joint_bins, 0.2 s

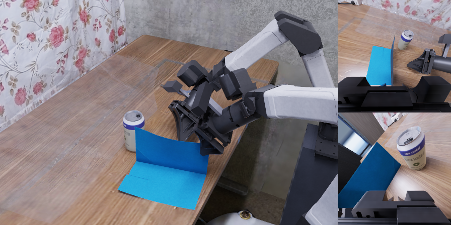R joints 18 119 74 -1 -40 3, 414 0 44, 30 77 -56, 62 -60 -51, 12. L joints -35 80 54 -23 -23 -38, 313 84 123, 72 -2 -70, 14 -98 17, 48. Camera 112 775 732, 33 -75 -57, -91 -41 0

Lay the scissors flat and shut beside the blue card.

119 126 136 109 138 125 52 119 114 131 113 117 123 181
